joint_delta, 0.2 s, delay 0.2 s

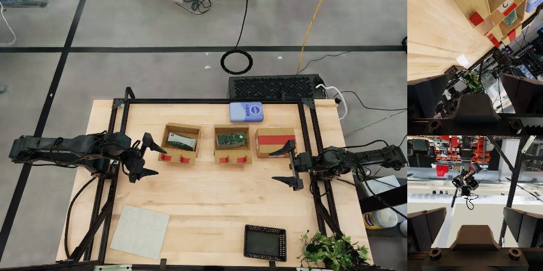R joints 8 2 -1 5 4 -2, -20 -216 195, -6 100 1, -100 -6 -5, 80. L joints 2 37 30 -25 3 43, -11 200 198, -6 -84 -53, 73 -40 55, 80. Camera -290 16 1059, 41 2 -91, 1 -100 -2

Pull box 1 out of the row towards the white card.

L562777715323475790500
